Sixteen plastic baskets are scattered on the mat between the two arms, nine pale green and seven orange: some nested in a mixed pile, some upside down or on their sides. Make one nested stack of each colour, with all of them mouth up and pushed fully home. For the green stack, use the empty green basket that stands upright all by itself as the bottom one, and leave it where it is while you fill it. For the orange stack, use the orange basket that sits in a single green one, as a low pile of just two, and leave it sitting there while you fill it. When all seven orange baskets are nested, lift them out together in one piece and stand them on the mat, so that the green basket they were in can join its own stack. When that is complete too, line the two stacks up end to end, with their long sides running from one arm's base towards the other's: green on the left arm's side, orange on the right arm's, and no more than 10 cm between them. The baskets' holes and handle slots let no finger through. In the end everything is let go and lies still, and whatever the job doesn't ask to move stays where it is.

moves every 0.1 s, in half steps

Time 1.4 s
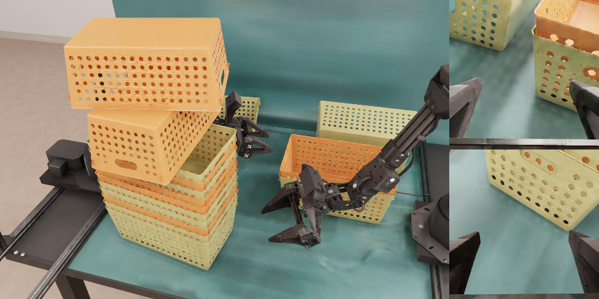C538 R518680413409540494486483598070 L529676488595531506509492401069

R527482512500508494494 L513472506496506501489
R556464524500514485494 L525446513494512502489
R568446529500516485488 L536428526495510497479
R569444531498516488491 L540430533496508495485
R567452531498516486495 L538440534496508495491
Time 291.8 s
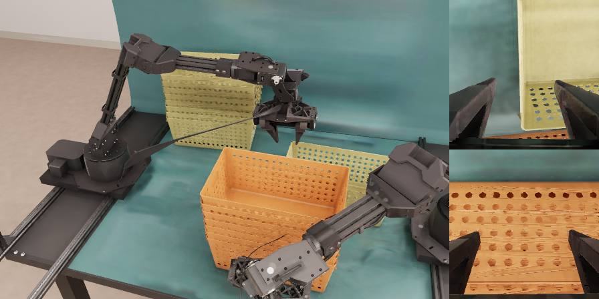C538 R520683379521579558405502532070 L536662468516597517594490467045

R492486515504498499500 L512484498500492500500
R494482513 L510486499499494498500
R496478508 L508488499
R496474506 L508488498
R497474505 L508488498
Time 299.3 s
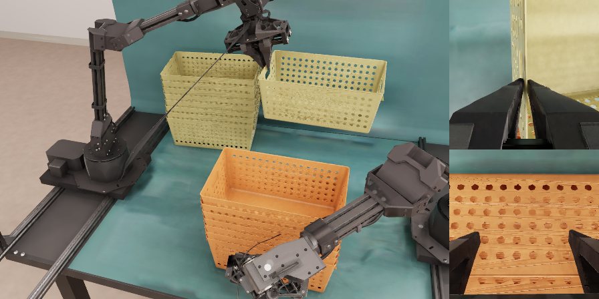C538 R519681381521578559405502531070 L522615486533594512590472467001

L431416568
L436440562
L442462556
L447476552
L467492536
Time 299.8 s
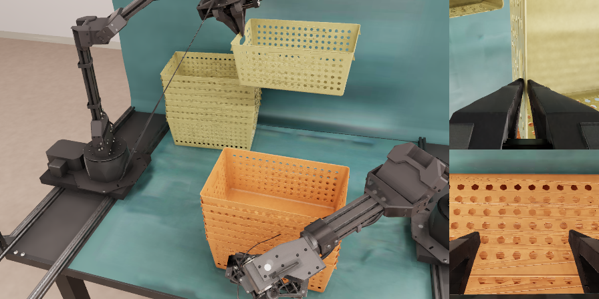C538 R519681381521578559405502531070 L507600498535593512590470467001

L466502538498496507500
L457506543499496509500
L447506552499496509500
L463512543499496509500
L465516541497496509500
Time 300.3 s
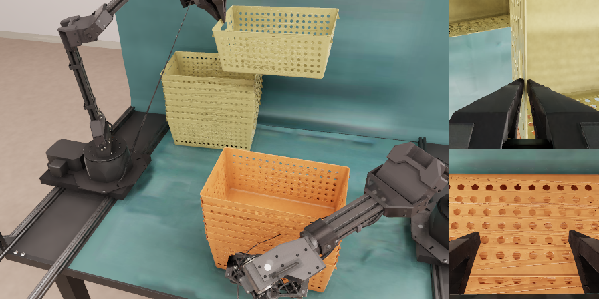C538 R519681381521578559405502531070 L496595507536592513590470469001

L459518542497498511500
L449518552497496511500
L465518543497494509500
L465522541495494510500
L460524544495496510500
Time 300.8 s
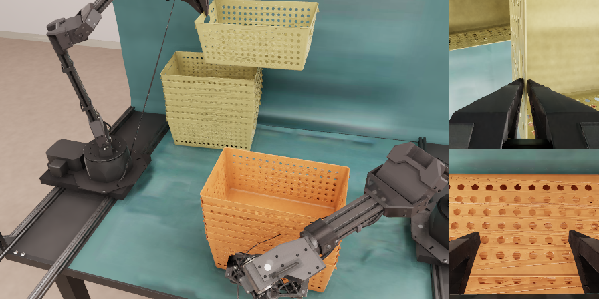C538 R519681381521578559405502531070 L485593515534593514591471471001

L448524554495494510500
L466526544495494510500
L465528543494496508500
L460532546494496508500
L449528556494494508500
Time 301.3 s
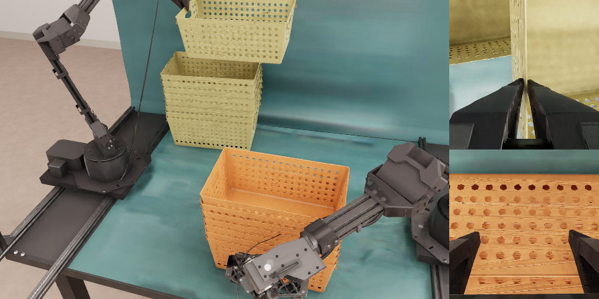C538 R519681381521578559405502531070 L472592524534593517592472473001

L465530547492494509500
L468536546492494509500
L461542550492494509500
L450542560492492507500
L468538550491494505500
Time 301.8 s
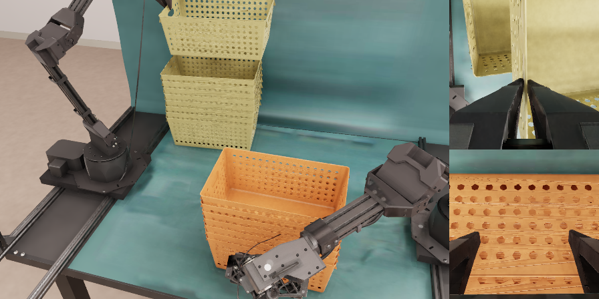C538 R519681381521578559405502531070 L459594532532593519593473477001

L477552552491494505500
L478566555489496506500
L476568558489494506500
L489576543489494504500
L502586527489498504500
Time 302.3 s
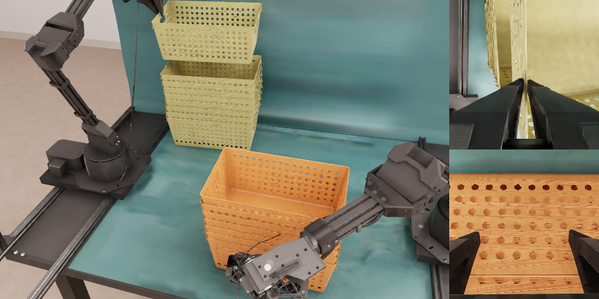C538 R519681381521578559405502531070 L453602540530593520594474480001

L510590518490500503500
L511590513490500503500
L509592514490498503500
L509594514490498503500
L508596512490500503500
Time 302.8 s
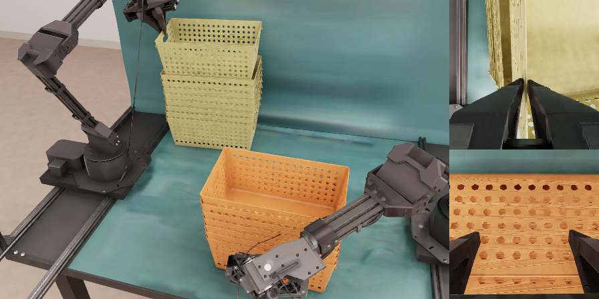C538 R519681381521578559405502531070 L453616540531593520594473479001

L508594512489500506500
L507586510489500504500
L507566508489500504500
L505558509490498503500
L504556507490498503500
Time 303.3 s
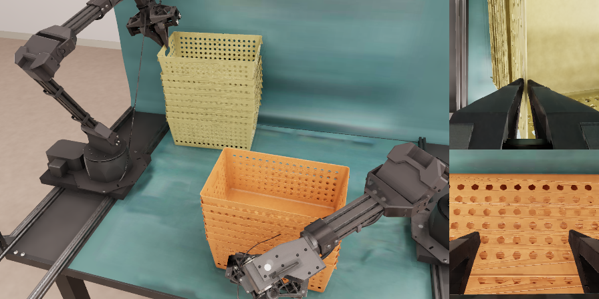C538 R519681381521578559405502531070 L454625541530593520594474479001

L507556508490498503500
L505552509490498503500
L506550506489500504500
L506548506489500504500
L506548504490500503500
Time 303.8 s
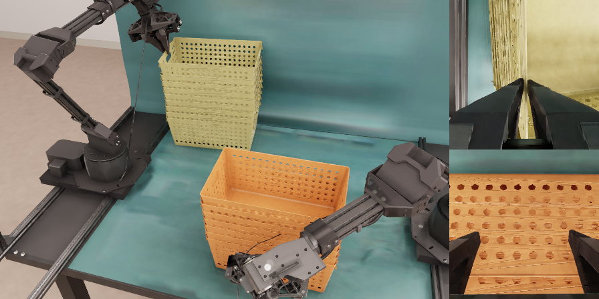C538 R519681381521578559405502531070 L454630541531593520594474479001

L504548505490500503500
L504542505490498503500
L504538505489498504500
L504534505489500504500
L504532507489498504500
L504532505489498506500
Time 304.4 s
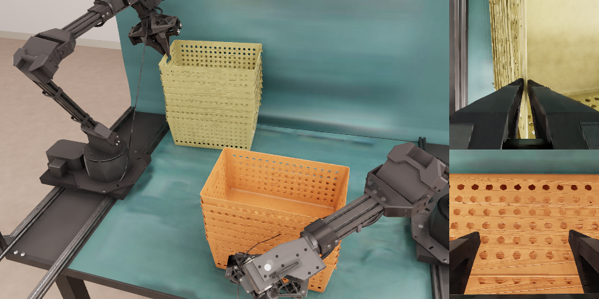C538 R519681381521578559405502531070 L454632541531593520594474479001

L504532505489498504500
L503526503490500503500
L503516503
L503510501
L503504501
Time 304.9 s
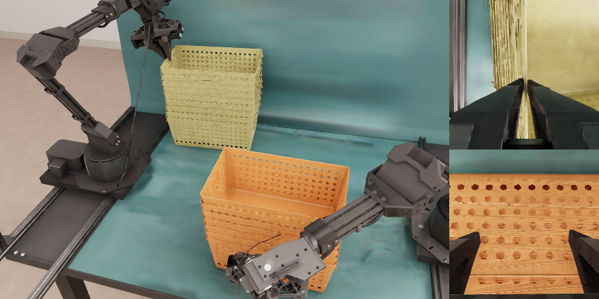C538 R519681381521578559405502531070 L454635541529594516595474481001

hold
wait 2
L497500499501500502526
L500502500501500502526
L500500500500500500519
hold
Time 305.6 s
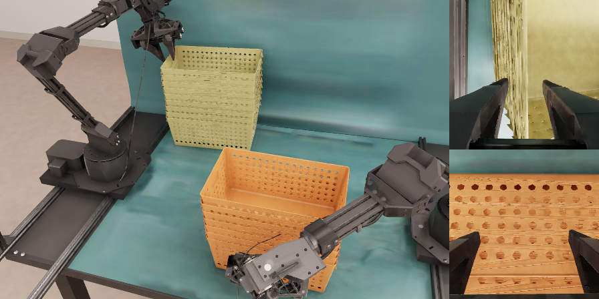C538 R519681381521578559405502531070 L454636542529594516595474481026

hold
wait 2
R500500513 L499470498
R503498522 L499440498
R501498523 L501440502
R500494527500502500500 L494436496502500499514
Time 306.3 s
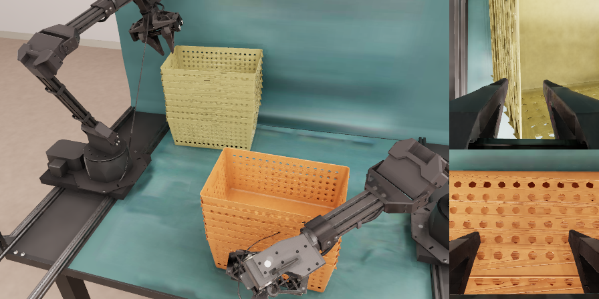C538 R519682383521578559405502531070 L454629541529595515595474480029

R502496531 L488426487502500499514
R503496528 L487428485502500499508
R502494531500502500500 L481434481502498499517
R502494533 L476438476504498499516
R507494542 L480454483504498499509
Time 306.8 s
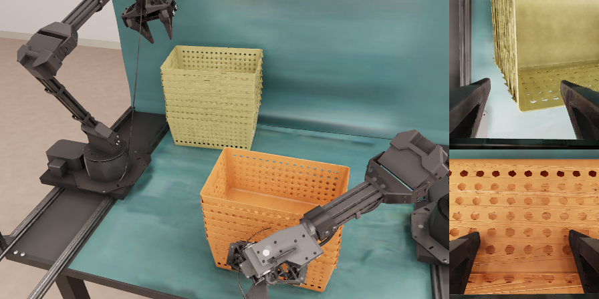C538 R520682388522578559405502532070 L451617537528595514595475480055

R513496548 L487472494
R519496567 L496486499
R525496578 L496488501
R529496590502502499500 L498488501
R532500595 L498490501
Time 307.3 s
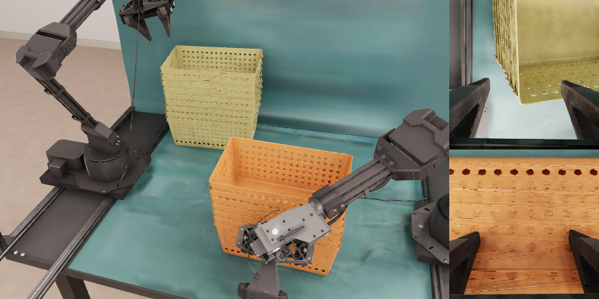C538 R525681400521578558405502532070 L450615536528595515595475480055

R524500576 L498492501
R526500576 L498494501
R531500576
R526502569
R528502575503500497500
